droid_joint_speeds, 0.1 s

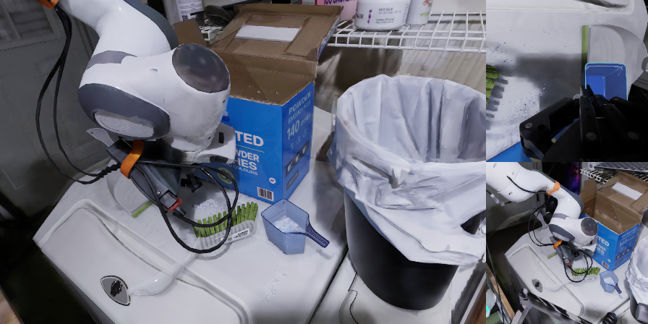R joints -14 1 -9 -137 43 123 -49, 462 -62 75, 11 57 -81, 0 82 58, 2. Camera 195 -501 443, 62 54 -57, 61 -79 -8

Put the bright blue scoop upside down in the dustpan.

[-0.02, 0.04, -0.02, 0.02, 0.08, -0.08, -0.80, 1.00]
